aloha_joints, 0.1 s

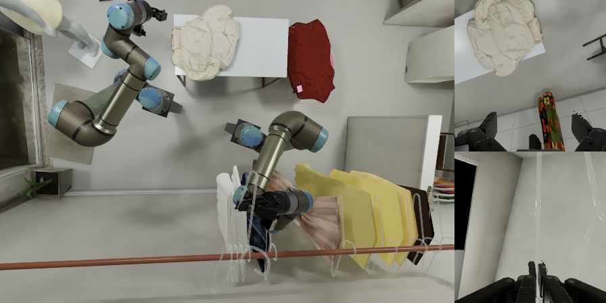R joints -102 -108 79 -216 -141 25, -182 -185 1304, -11 81 57, -5 -58 82, 6. L joints 72 -127 111 -104 -82 -14, 374 355 785, 51 -2 -86, 3 100 -1, 88. Camera 4 -11 1910, -10 -14 -99, 35 -93 9
[1.250, -2.224, 1.942, -1.820, -1.437, -0.242, 1.00, -1.772, -1.880, 1.379, -3.778, -2.466, 0.434, 0.07]

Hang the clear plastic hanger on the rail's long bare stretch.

[1.250, -2.224, 1.942, -1.820, -1.437, -0.242, 1.00, -2.034, -1.869, 1.377, -3.427, -2.455, 0.612, 0.00]
